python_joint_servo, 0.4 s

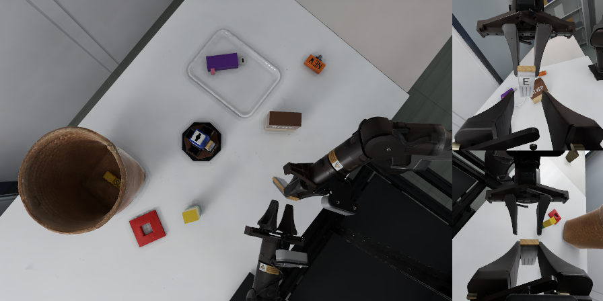R joints 39 70 -55 42 52 -106, 183 -19 258, 9 71 -70, 82 34 45, 26. L joints -43 70 -12 29 -54 8, 178 24 229, 43 -90 -9, -81 -34 -47, 43. Camera 335 44 938, 5 -6 -100, -77 -64 0
right.servo_j([0.681, 1.225, -0.964, 0.740, 0.905, -1.846])
right.gripper.move(0.026)
left.servo_j([-0.755, 1.222, -0.207, 0.498, -0.936, 0.135])
left.gripper.move(0.043)

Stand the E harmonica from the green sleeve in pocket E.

right.servo_j([0.684, 1.222, -0.965, 0.733, 0.909, -1.842])
right.gripper.move(0.000)
left.servo_j([-0.819, 1.244, -0.282, 0.440, -0.841, 0.146])
left.gripper.move(0.042)
